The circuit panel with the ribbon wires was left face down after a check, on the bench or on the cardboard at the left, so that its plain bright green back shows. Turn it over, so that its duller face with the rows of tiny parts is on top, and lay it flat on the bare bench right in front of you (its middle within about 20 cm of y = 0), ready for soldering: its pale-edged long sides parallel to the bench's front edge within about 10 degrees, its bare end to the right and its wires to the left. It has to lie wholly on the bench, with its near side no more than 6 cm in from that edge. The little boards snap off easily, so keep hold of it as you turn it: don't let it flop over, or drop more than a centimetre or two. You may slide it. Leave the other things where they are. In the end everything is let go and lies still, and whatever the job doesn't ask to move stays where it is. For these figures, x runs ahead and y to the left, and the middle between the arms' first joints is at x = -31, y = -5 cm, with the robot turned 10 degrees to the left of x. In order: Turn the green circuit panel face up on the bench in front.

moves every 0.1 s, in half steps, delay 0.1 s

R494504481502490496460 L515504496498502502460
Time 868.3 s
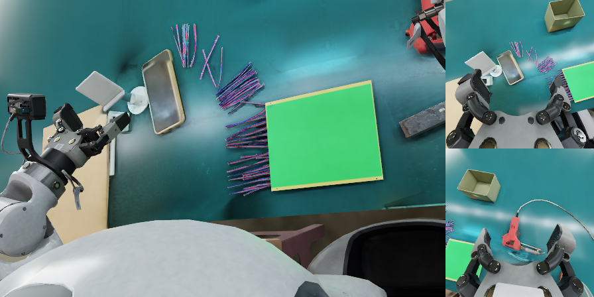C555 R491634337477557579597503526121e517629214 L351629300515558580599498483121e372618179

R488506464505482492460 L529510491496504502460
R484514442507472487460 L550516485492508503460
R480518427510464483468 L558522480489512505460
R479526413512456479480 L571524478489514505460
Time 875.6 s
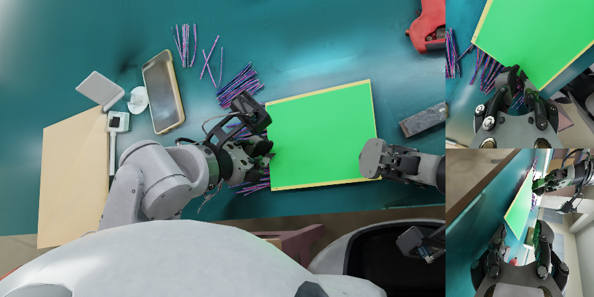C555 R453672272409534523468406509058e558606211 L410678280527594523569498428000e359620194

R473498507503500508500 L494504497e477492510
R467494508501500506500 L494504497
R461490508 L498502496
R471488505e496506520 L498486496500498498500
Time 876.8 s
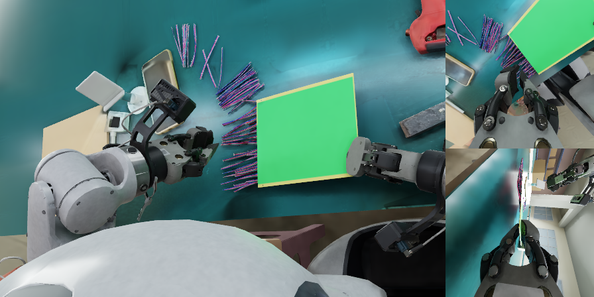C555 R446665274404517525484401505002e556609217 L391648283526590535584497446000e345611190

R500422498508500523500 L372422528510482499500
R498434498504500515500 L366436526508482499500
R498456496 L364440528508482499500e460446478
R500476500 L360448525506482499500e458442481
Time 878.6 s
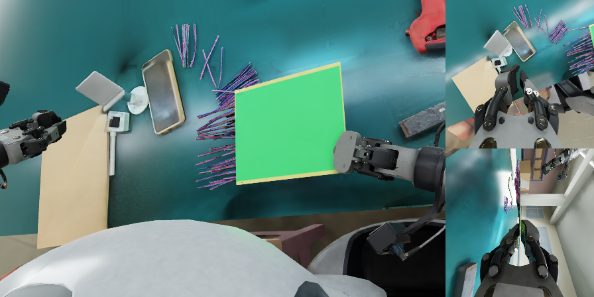C555 R446652274403506525494400502002e560605218 L331624294520585549594498467000e326588185

hold
R495478508500498500498
R488454515500496500498
R481432526479500506498
R478428532459506510498
R474426535445516510498
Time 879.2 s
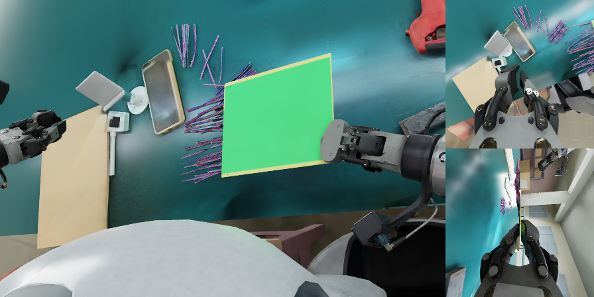C555 R443642278403507525497402519002e561604219 L331624294520585549594498467000e326588185

R474430539435524509498
R474438535428530510498
R474446531426532510498
R475454529426534512498
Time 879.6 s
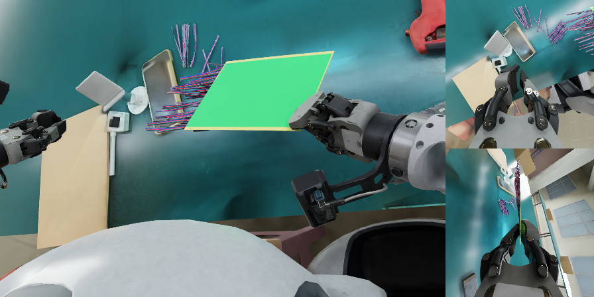C555 R438632287410520539512426566002e559606218 L331624294520585549594498467000e326588186

R475458529426536516498
R475466529423536520498
R475468529423536526498
R474472533424532534498
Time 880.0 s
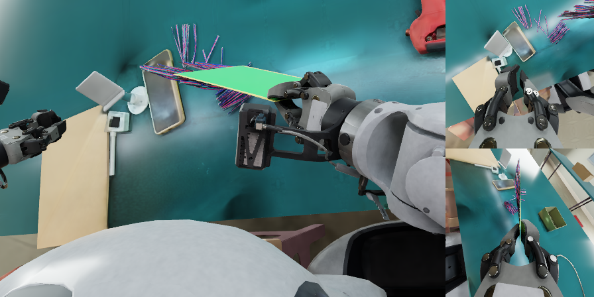C555 R435628293418535546536469588002e549615215 L331624294520585549594498467000e326588186

R474478533425530540498
R478494534427520544498
R479502530426510550498
R487518527426500550498e438526511
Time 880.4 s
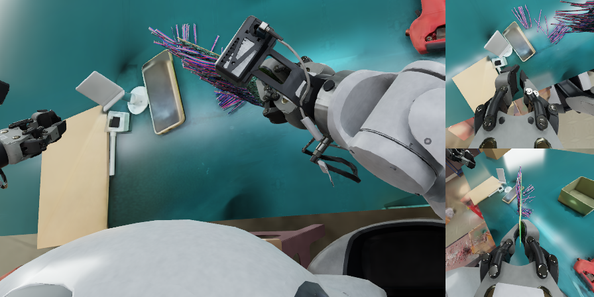C555 R430626298414534537549540577002e532625216 L331624294520585549594498467000e326588186

R489526523426490548498e445522524
R494536517423480538498
R497542514424472530498
R497550506428468516498
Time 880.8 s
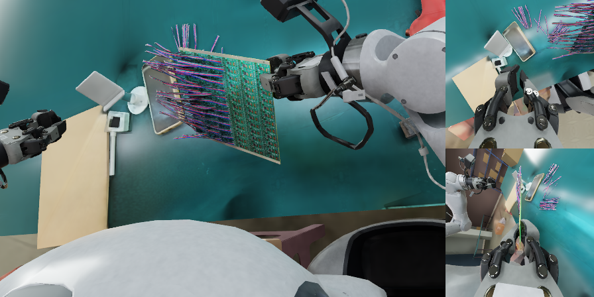C555 R428634300402520508522587544002e523628224 L331624294520585549594498467000e326588186

R500560500429464506498
R502570486444466496498
R504580480457470489498e502480579
R507574473477476489498e516482556
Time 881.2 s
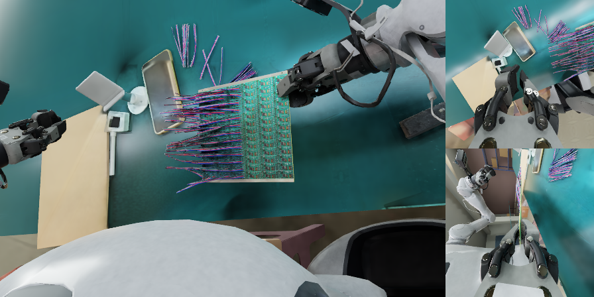C555 R428646297404517479515598510002e520627237 L331624294520585549594498467000e326588186

R515572473497482490498
R510564483503490494498
R505562494
R500556500501500494509e509488525
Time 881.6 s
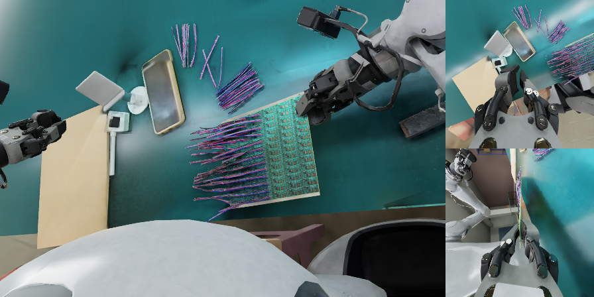C555 R429662293407521469520598507002e521625245 L331624294520585549594498467000e326588186

R500554500503500490500e515486526
R508550501508498483514
R508546501509500477505
R504534500511500473500
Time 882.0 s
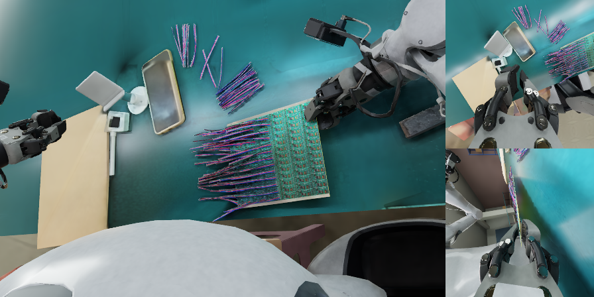C555 R429672293410532470531595510011e522623248 L331624294520585549594498467000e326588186

R502526498511498471500
R502514498508498483500e519490512
R504504498505498494500e515492512
R508504499
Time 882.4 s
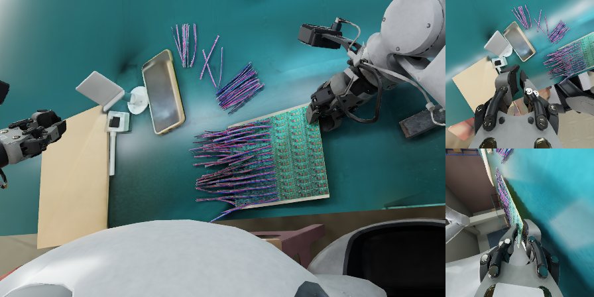C555 R428675293415544472542590515009e524622248 L331624294520585549594498467000e326588186

R506504501
R506504501
R506504501
R506504501
R504504500
hold
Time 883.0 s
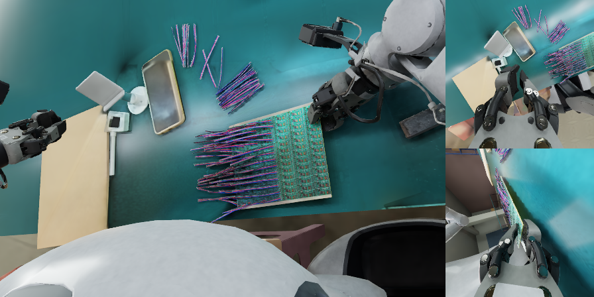C555 R429675293415545472542589515010e525622249 L331624294520585549594498467000e326588186

hold
hold
hold
Re480514484
Re457524467
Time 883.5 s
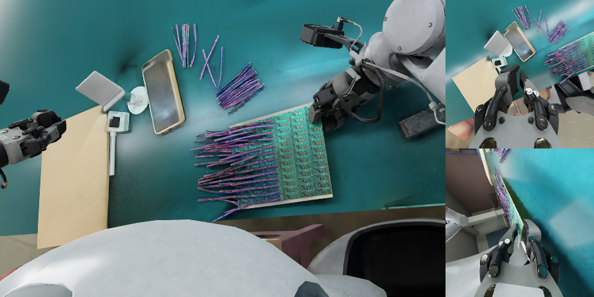C555 R430676293416547471544588516010e523623247 L331624294520585549594498467000e326588186

R492496497e442528458
R492494497e434526459
R496496498e432522462
R498500496
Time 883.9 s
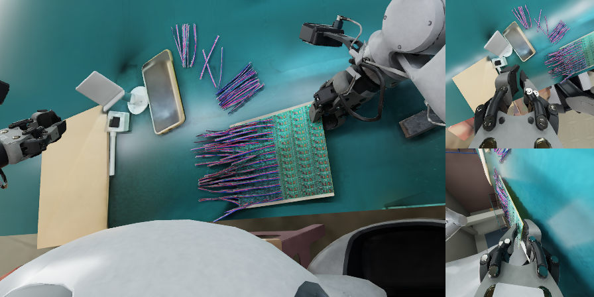C555 R429675293415545472542589517010e516626243 L331624294520585549594498467000e326588186

R503504494
R509508495
R508508497
R504504498
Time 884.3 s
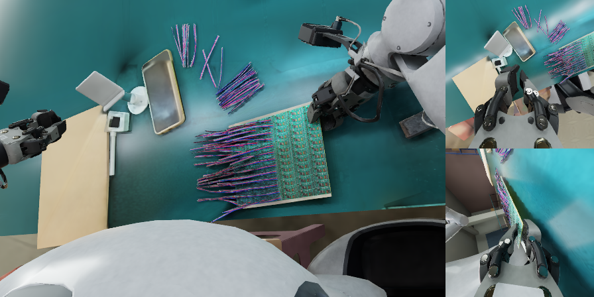C555 R429675293415545472542589516010e512628240 L331624294520585549594498467000e326588186

R502502498
hold
hold
hold
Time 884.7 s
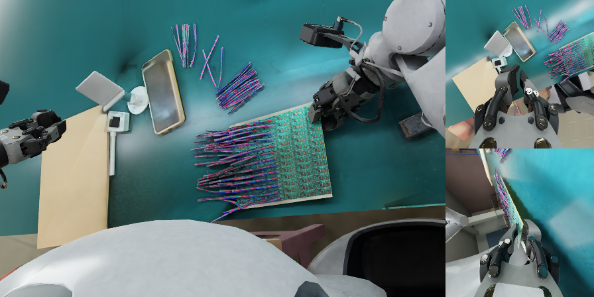C555 R429675293415545472542589515010e511628240 L331624294520585549594498467000e326588186

hold
hold
R502490500495500513500
R500476500489500527500
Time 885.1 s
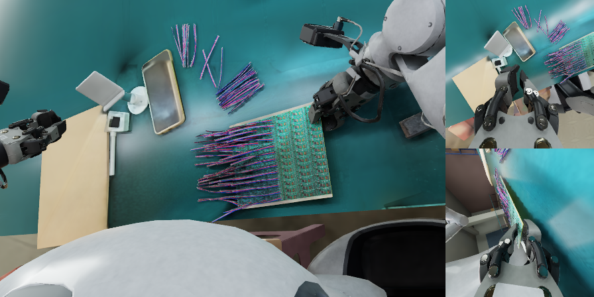C555 R429674292414542471539591514009e511628240 L331624294520585549594498467000e326588186

R500466504489502529491
R499456510491502527493e522492520
R500462518494504517495e534490522
R510484523498506504500
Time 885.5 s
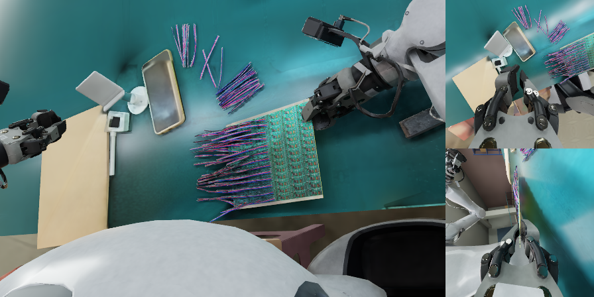C555 R429667293407522469521597507002e512627242 L331624294520585549594498467000e326588186

R508502521500506498500
R504516517503506494500
R503530512506504485514e532488518
R503540506507502477505e540486520
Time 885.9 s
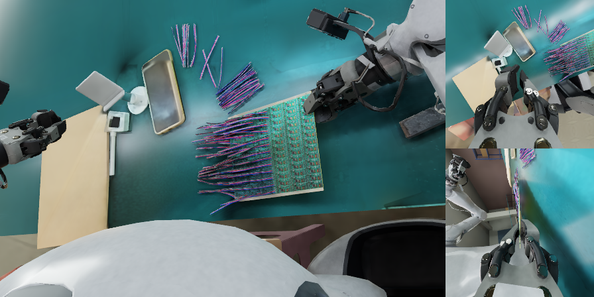C555 R429669296407527474526596507005e515626244 L331624294520585549594498467000e326588186

R510538501509498471500
R504530502511500469500
R500512504508500483500
Re511494507
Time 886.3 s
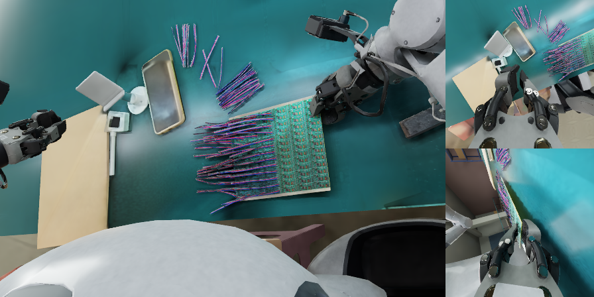C555 R429675296414544475542590513009e520625245 L331624294520585549594498467000e326588186

R504500502e509494507
R504500504
R504500504
R504500504
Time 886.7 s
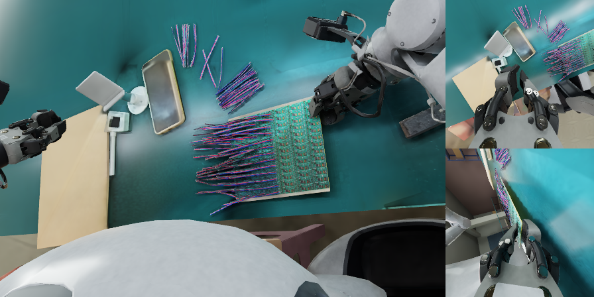C555 R429675296414544475543590513009e521624246 L331624294520585549594498467000e326588186

R502500504
hold
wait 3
R500490500503506490525
R500480502506512481525
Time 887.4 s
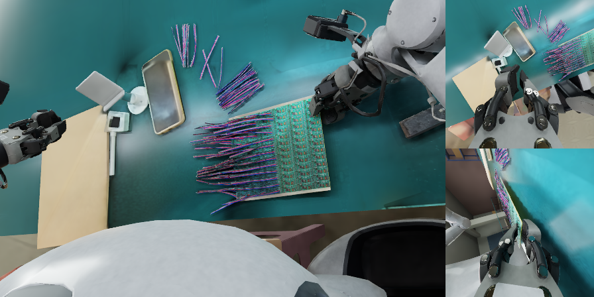C555 R430675297415546476544589513012e521624246 L331624294520585549594498467000e326588186

R502476500506516483532
R506482501503520486517
R514490502503522490517
R516490504502522496509
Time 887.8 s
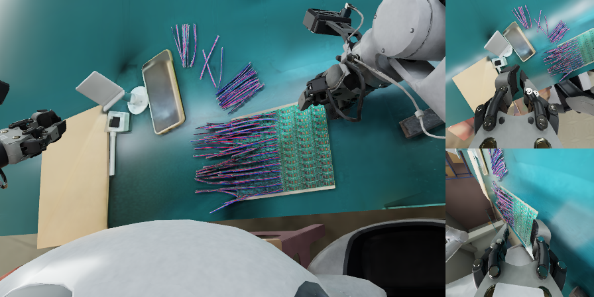C555 R431671299419558491557582508050e527625240 L331624294520585549594498467000e326588186

R524494505500524498505
R527496507498524500500
R526482501499524506500
R521468496501524510500
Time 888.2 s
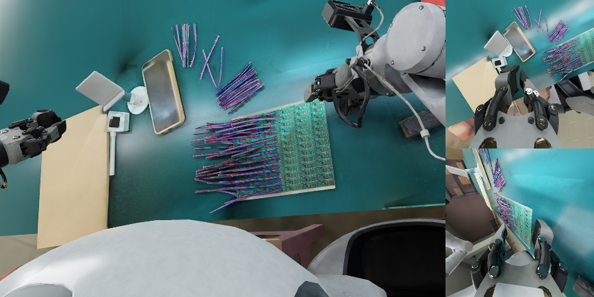C555 R436669301418557506557582498055e530625230 L331624294520585549594498467000e326588186

R522448484500530514500
R524434479502536516500
R521440474502528514500e519488414
R517452474501522512500e514486431
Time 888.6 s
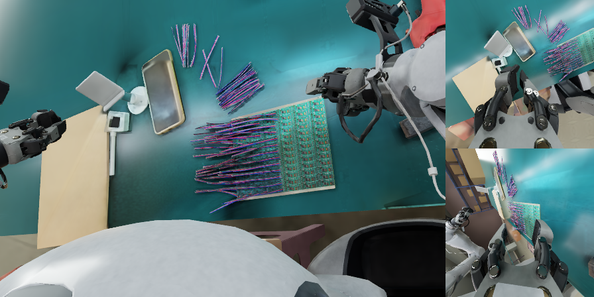C555 R441658299416548525547587488055e534624217 L331624294520585549594498467000e326588186

R510474485499512506500
R501492488
R500500496
hold
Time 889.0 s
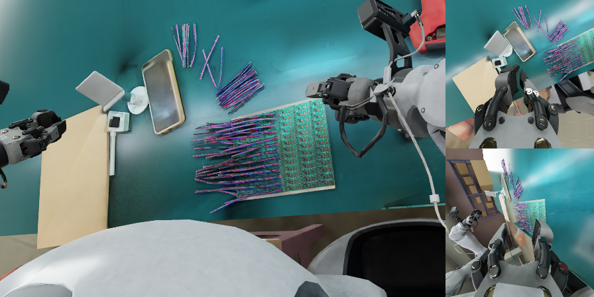C555 R442655297417547530544588485055e535623211 L331624294520585549594498467000e326588186

hold
hold
hold
hold
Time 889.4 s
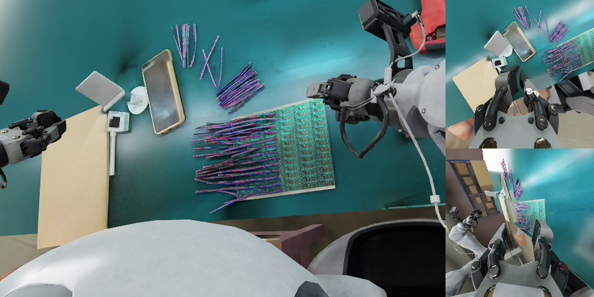C555 R442655297417547530544588485055e535623210 L331624294520585549594498467000e326588186

hold
hold
hold
hold
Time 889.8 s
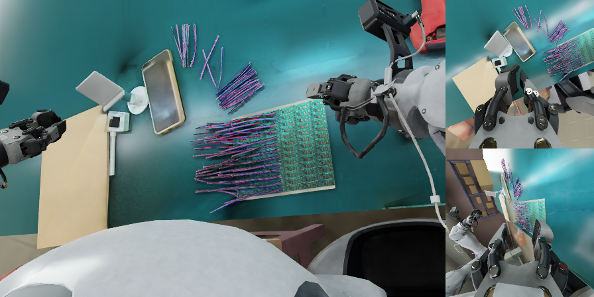C555 R442655297417546530544589485055e535623210 L331624294520585549594498467000e326588186

hold
hold
hold
hold
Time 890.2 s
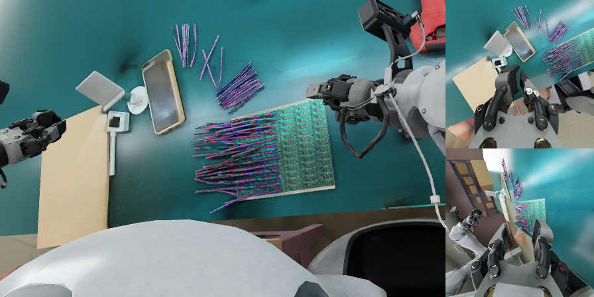C555 R442655297417546530544589485055e535623210 L331624294520585549594498467000e326588186

done
